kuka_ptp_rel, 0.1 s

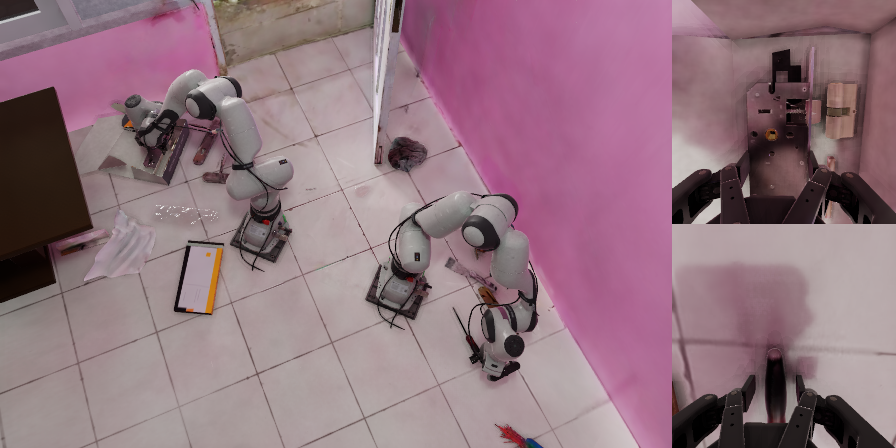R joints -68 27 -45 -140 39 143 -15, -191 -673 20, 11 14 -98, -76 66 0, 52. L joints 49 42 31 -109 -33 141 89, 113 909 21, 0 0 -100, 18 -98 0, 67. Camera -909 -379 2214, 41 17 -90, 39 -92 1

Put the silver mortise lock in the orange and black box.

R: PTP_REL {A1 -0.08, A2 0.05, A3 0.08, A4 0.04, A5 0.03, A6 0.01, A7 -0.02}
R: GRIP(51.8)
L: PTP_REL {A1 0.06, A2 -0.03, A3 -0.05, A4 0.02, A5 0.09, A6 -0.02, A7 -0.05}
L: GRIP(27.6)
